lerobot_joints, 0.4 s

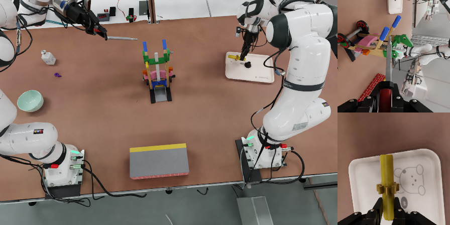R joints 13 32 -20 -106 19 114 -87, 535 -539 66, -34 14 -93, 88 -29 -37, 22. L joints 2 20 -10 -96 -53 79 24, 496 242 371, -50 -77 -39, -8 -41 91, 22. Camera -264 -18 1050, 42 -2 -91, -8 -100 -1
{"right_j1.pos": 13.3, "right_j2.pos": 31.8, "right_j3.pos": -19.8, "right_j4.pos": -106.4, "right_j5.pos": 18.5, "right_j6.pos": 113.6, "right_j7.pos": -86.9, "right_grip.pos": 24, "left_j1.pos": 2.0, "left_j2.pos": 20.0, "left_j3.pos": -10.0, "left_j4.pos": -96.0, "left_j5.pos": -53.3, "left_j6.pos": 79.4, "left_j7.pos": 24.2, "left_grip.pos": 25}

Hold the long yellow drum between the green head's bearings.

{"right_j1.pos": 13.8, "right_j2.pos": 31.2, "right_j3.pos": -20.2, "right_j4.pos": -107.0, "right_j5.pos": 16.8, "right_j6.pos": 112.9, "right_j7.pos": -86.0, "right_grip.pos": 0, "left_j1.pos": 2.0, "left_j2.pos": 20.0, "left_j3.pos": -10.0, "left_j4.pos": -96.0, "left_j5.pos": -53.3, "left_j6.pos": 79.4, "left_j7.pos": 24.2, "left_grip.pos": 0}
